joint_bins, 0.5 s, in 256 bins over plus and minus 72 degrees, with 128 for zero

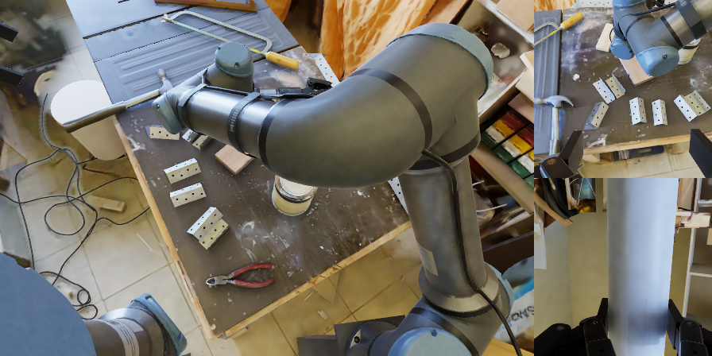R joints -54 -133 -83 -145 39 -1, 555 -294 164, -5 -100 1, 100 -5 0, 48. L joints -52 -86 -89 -113 54 117, 486 292 396, 17 -62 -77, -96 -27 0, 88. Camera 81 -4 760, 43 -11 -89, -12 -99 6

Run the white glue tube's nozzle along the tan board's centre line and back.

128 127 128 129 128 128 253 128 128 128 128 128 128 255
